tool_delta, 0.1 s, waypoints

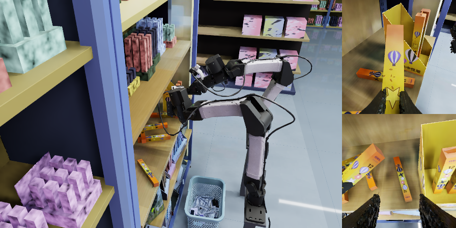R 85 622 1211, -85 51 13, 24 16 96, 46. L 15 650 1131, -18 31 93, 98 1 19, 12. Camera 783, 0 53 85, 100 0 0

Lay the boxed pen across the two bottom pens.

R490500514491498497499 L472480491503487497488
